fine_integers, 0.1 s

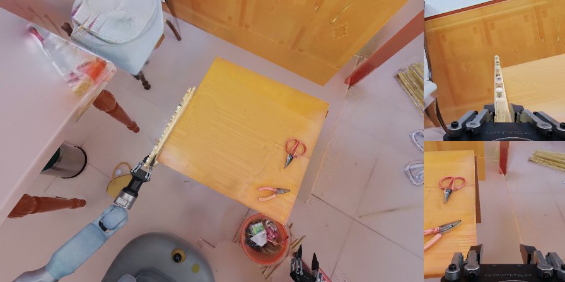R 456 -405 154, 79 -5 -62, -6 -100 0, 50. L 501 297 42, 100 3 -7, 2 -97 -24, 22. Camera 460 -28 958, 23 13 -96, 47 -88 0
45597,-40459,15356,27997,-865,13658,5013,50117,29720,4179,-21557,2259,-20065,2154

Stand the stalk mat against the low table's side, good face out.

45598,-40457,15349,27997,-874,13660,4970,49196,30087,2594,-21749,2352,-19768,0
